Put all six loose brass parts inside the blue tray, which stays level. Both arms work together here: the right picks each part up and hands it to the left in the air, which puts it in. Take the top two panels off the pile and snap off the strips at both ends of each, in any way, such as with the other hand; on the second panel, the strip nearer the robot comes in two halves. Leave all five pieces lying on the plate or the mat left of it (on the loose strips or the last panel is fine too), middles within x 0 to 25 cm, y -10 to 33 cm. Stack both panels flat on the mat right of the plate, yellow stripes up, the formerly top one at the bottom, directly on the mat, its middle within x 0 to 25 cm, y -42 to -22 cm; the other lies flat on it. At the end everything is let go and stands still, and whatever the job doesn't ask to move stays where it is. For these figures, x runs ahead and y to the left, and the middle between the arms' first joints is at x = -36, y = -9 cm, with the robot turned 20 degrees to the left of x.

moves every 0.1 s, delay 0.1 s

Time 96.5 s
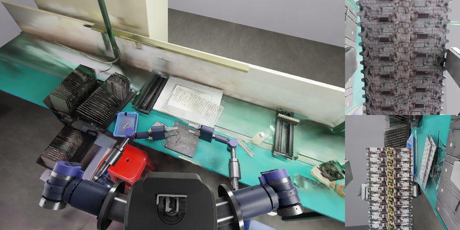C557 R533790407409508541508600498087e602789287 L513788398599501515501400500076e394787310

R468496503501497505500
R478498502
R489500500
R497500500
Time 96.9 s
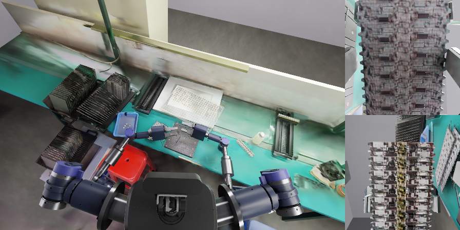C557 R521788408407500537500600500090e595787292 L513788398599501515501400500076e394787310

hold
hold
R493500501
R485500502500499500500
R482499503
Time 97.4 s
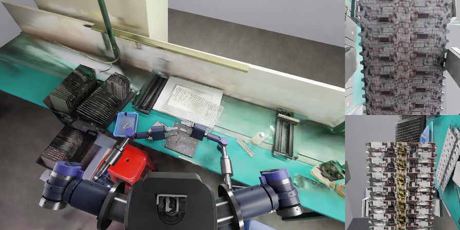C557 R519788409407500537500600500090e593787292 L513788398599501515501400500076e394787310

R483499503500498501500
R490499501500498501472
R498499501500500500472
R500500500500500500487
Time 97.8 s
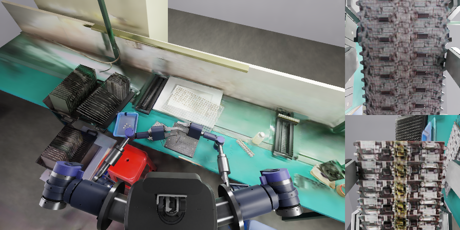C557 R513788410406500535499600500076e591786295 L513788398599501515501400500076e394787310

R499500500500500500487
R499500500500500500488
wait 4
L500500500500500500515
L500500500500500500515
L500500500500500500506
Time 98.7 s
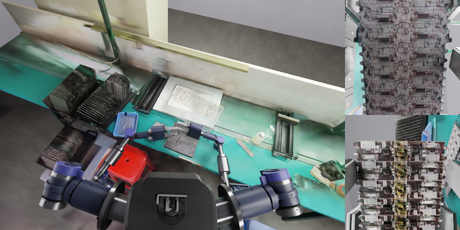C557 R513788410406500535499600500076e591786295 L513788398599501515501400500090e394787309

hold
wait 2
L492500500
L484500501
R508500499 L471501503502502505500
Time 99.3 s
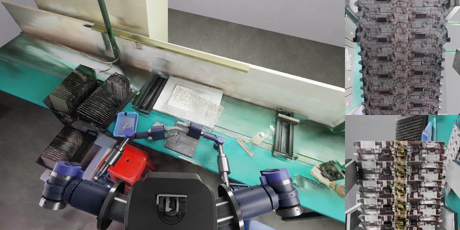C557 R513788410406500535499600500076e592786295 L511788398599501515501400500090e390786311

R517500499 L459502506503503510500
R533503495499500493490 L461504511507506520500
R546506492499501487490 L466506514511508528500
R556511488498502476490 L463507518515511536500e469470555
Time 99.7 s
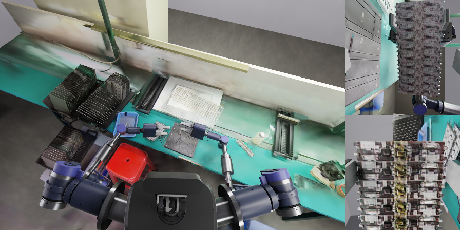C557 R525788408407508535508600499076e600787294 L494790402596526508527404490090e378780322

R562515484496502466490 L460507522517513542500e479461564
R564516481497501462490 L460506524518513544500
R565514482497501462490 L459505524518513544500
R567513484497502462490 L463502524516512539500
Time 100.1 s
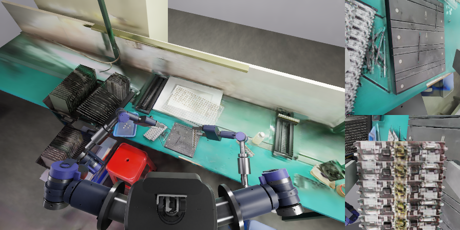C557 R548794400421551535551585491076e620788294 L480795409568573504569438462090e372767343

R566513483497502462490 L465502521514510535500
R566512483497502462490 L477506513510508525500e516481522
R566512483496502462490 L488510509506505515500e514494509
R560515485496502465490 L496515503503502507500
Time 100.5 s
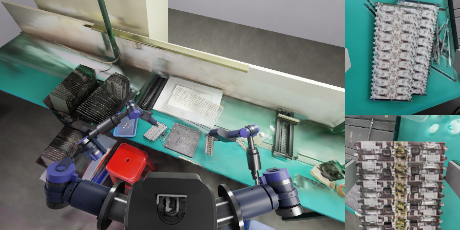C557 R579801389470591530592536483076e638783305 L467797418529594516581484443090e377754358

R554517487497502469490 L500517500
R539525491498501478490 L501511500
R524532494499500486490 L500503500
R512527497499500493490
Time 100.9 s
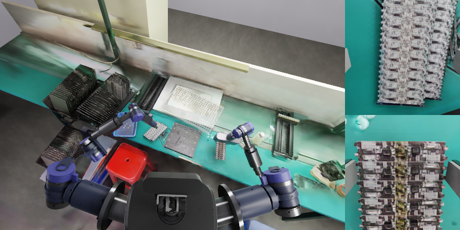C557 R596811385503596527598503480076e643779310 L467802417528595515580486442090e378755357

R504520498
R501510499
R500503500
hold
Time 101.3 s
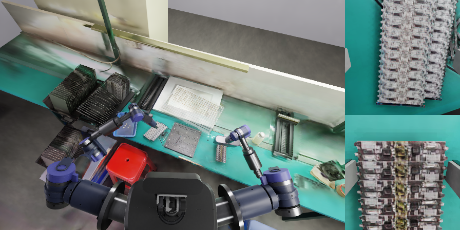C557 R597816385505597526598501480076e645780307 L467802417528595515580486442090e378755357

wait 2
R500503500 L502508499500502501500
R500506500 L504517499500503501500
R500507499 L506529498500504501500
R500507499 L508538496500505501500
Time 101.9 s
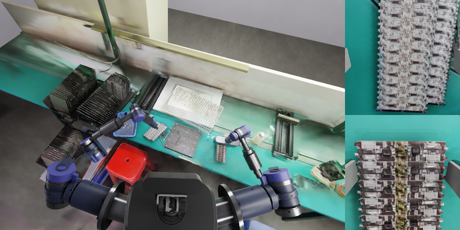C557 R597818385505596526598501480076e645780306 L468809418527595515578487439090e379756356

R500504500500500500516 L506530496500503500500
R500501500500500500516 L503520498
R500492500500500500505 L501510499500501500472
R500485500 L500502499500501500472
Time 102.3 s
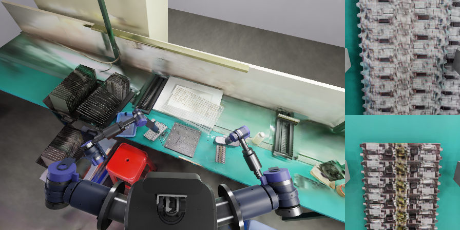C557 R598819384505597525598500480091e645780306 L470818417528595514576487436076e380759354

R500484500 L500500500500500500487
R500482501 L500500500500500500487
R500490500 L500500500500500500487
R500498500
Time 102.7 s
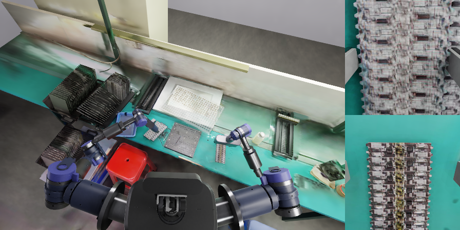C557 R598812384505597526598500480091e644780309 L470818417528595514576487436076e380759354

hold
hold
R496493501500500500492 L499493501
R492486503500500500492 L498486501
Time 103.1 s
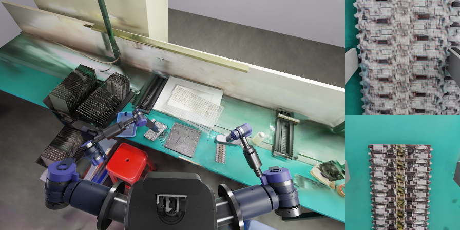C557 R598811384506597525598499480086e643779311 L470818416528595514576487436076e380758355

R480475506502501504479 L498477502499495501490
R469468508503502508481 L499471503499490501490
R454473509507504517480 L505478501498482502490
R442480508510505525485 L509487499496475503490
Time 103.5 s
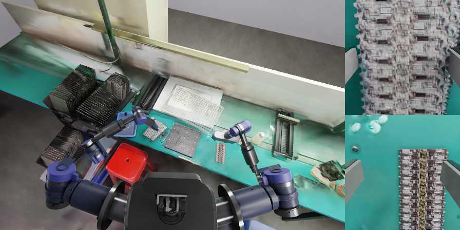C557 R585799389493594532596515477057e635781311 L469809417523596515586487451076e384757357

R437489505510506530486 L515489498495466503490
R434496504511507533490 L518491497494459504490
R434497504512507533488 L520491496493458504490e557499500
R435498503511507533490 L520491495493457504490e559495498
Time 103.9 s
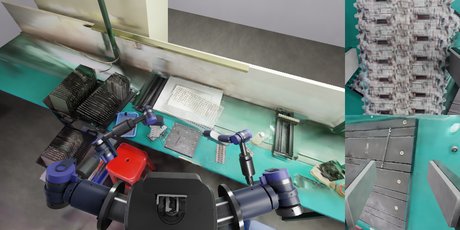C557 R556795392456574551576561477038e625787291 L476805415507599515599491508076e401755358

R435498502511508534487 L521492494493456504490
R434497502511508535490 L520492495493457505490
R437497505511507532489 L520492495494462504490
R440499506509507529492 L517491497495467503490
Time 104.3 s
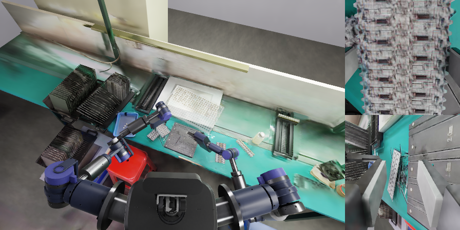C557 R528794395435534568534593487021e615789268 L484802413494600506573501568076e422750358

R450504510505504519495e486502505 L513493498496478502490
R458504514503502510500 L508496498497487501490
R471503513501501504500 L504498499499493501490
R481502510 Le495494506
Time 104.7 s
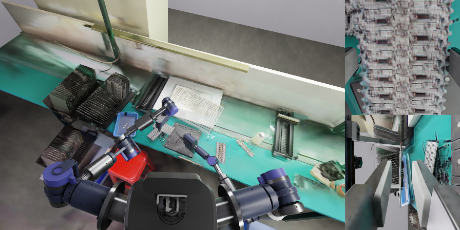C557 R511795400433517572516598492017e610790268 L487801413491600499555506584076e431745359

R491501506 Le492496506
R497500502
hold
hold
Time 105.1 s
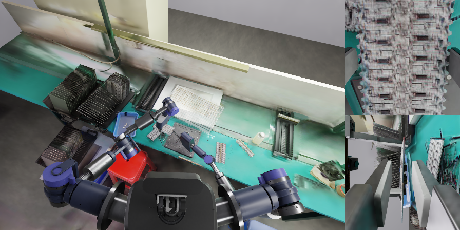C557 R508796402433517572515598492017e607790271 L487800412490599499554507584076e430743360

hold
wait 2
R499500500
R499500500500500500484
R499500500500500500484
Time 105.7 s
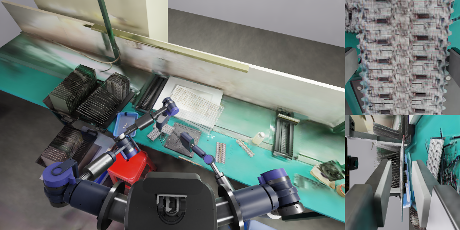C557 R508796402433517572515598491001e606790270 L487800412490599499554506584076e430743360

hold
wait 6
R500500500497500495500
R500500500494500490500
R501500501489501482500
